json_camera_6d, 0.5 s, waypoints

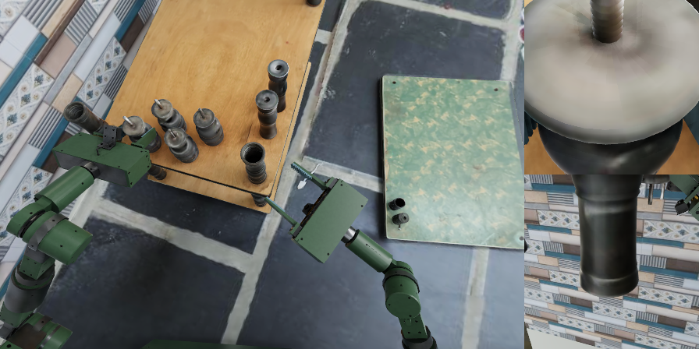R 45 21 573, -78 -61 11, -62 76 -21, 85. L -280 -98 635, 25 -59 77, 96 26 -11, 55. Base. Camera 1009, -4 -29 -96
{"right": {"position": [0.045, 0.021, 0.573], "rotation": [-0.048, 0.228, 0.972, -0.621, 0.756, -0.208], "gripper": 0.085}, "left": {"position": [-0.280, -0.098, 0.635], "rotation": [0.131, -0.767, -0.628, 0.960, 0.257, -0.114], "gripper": 0.055}, "base": [0.000, 0.000, 0.000]}

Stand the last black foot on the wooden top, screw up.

{"right": {"position": [0.045, 0.021, 0.573], "rotation": [-0.049, 0.230, 0.972, -0.621, 0.755, -0.210], "gripper": 0.086}, "left": {"position": [-0.278, -0.096, 0.642], "rotation": [0.130, -0.767, -0.629, 0.959, 0.258, -0.116], "gripper": 0.015}, "base": [0.000, 0.000, 0.000]}
